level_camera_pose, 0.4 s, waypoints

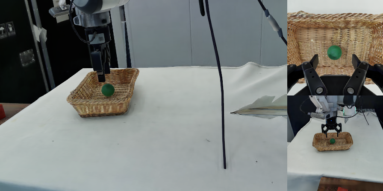R -158 301 940, 0 100 0, 9 0 100, 78. Camera 388, -4 37 93, 99 10 0
R460575485500600500509500600078

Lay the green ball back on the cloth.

R461588485501600500510500600078
